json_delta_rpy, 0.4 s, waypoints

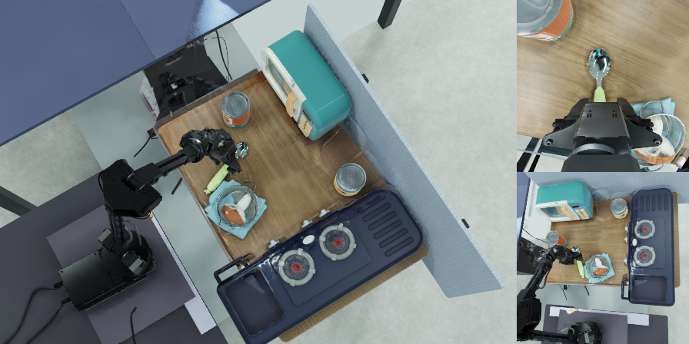R 290 88 43, 6 -12 -99, 39 -91 13, 37. Camera 174 -282 1475, 12 21 -97, 88 -48 0

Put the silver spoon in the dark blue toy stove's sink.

{"arm": {"position": {"x": -6.7, "y": -3.7, "z": -20.1}, "rotation": {"roll": -1.0, "pitch": 0.8, "yaw": -0.2}, "grip": 0.75}}
